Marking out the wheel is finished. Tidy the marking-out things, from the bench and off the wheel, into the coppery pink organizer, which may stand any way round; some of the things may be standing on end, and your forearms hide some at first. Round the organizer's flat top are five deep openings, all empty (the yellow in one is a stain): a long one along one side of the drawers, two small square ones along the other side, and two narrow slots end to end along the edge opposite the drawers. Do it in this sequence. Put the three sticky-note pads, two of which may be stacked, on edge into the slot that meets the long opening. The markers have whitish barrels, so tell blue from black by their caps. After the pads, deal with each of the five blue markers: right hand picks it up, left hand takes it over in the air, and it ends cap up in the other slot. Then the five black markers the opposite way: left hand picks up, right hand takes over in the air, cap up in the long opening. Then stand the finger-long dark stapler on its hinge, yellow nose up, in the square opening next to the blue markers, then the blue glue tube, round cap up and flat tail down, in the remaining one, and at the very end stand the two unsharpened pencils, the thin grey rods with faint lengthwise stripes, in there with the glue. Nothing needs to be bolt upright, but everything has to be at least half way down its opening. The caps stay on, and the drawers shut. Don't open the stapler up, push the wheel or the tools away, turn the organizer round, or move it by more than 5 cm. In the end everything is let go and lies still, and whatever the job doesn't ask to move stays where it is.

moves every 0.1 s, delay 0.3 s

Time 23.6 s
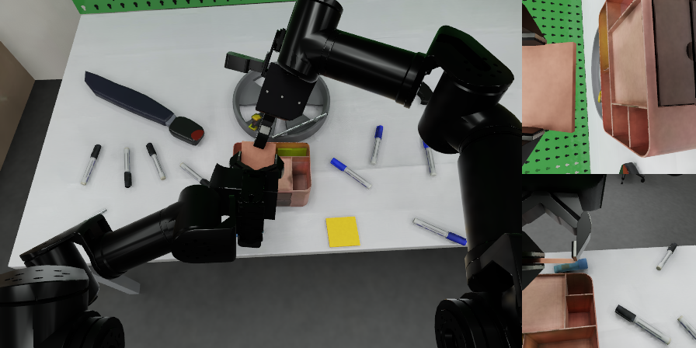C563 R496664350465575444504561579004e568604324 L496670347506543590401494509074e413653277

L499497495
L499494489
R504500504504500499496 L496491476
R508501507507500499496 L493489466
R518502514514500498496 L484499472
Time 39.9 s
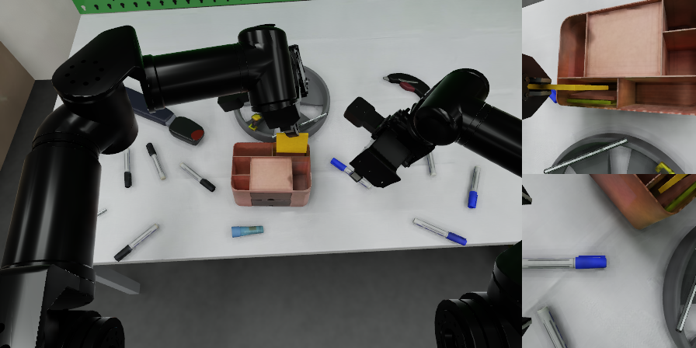C563 R559696353481597518568500573096e618616290 L517677362527596492504507600004e446599323

L500517498
L500509499
L500504499
hold
hold
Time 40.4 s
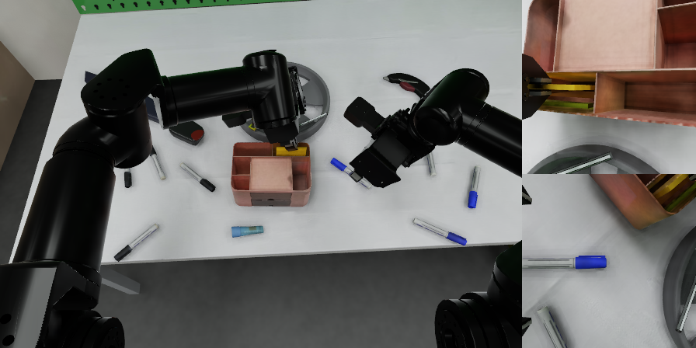C563 R559696353481597518568500573096e618616291 L517690362527596489503510599004e449606322

hold
R500506501500499500460 L500500500500500500540
R501512501500498500460 L500500500500500500540
R501524502500496500460 L500500500500500500534
R500533504500495500472 L500500500500500500515
R499534503500497499484 L499490501500500500505
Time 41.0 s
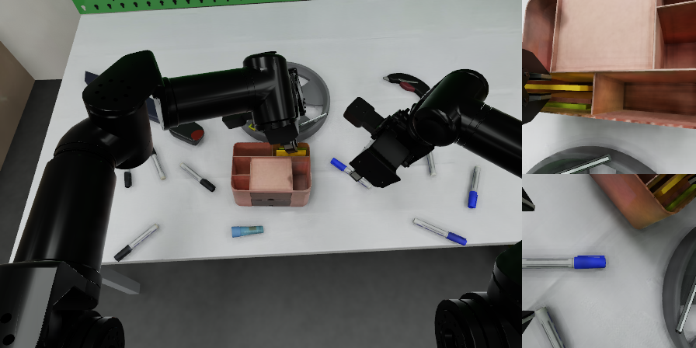C563 R559698353480596517567500574078e618617291 L517690362527596489503510599021e449606322

R497529502500499499492 L498480501
R496520501 L495463505496498492500
R497514500 L491452508492496485500
R498506500 L486454513491493482500
R499502500 L488460511491493481500
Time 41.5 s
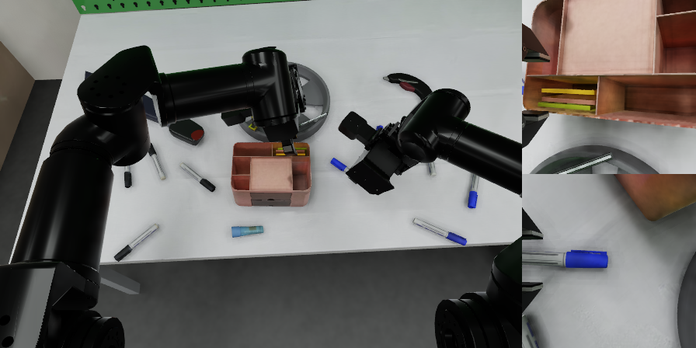C563 R559711355480597517564500577041e615621292 L517686361529595487504512599046e447604322

L492473507493495486500
L494483505496497491500
L498492501498499495500
L498497501
hold
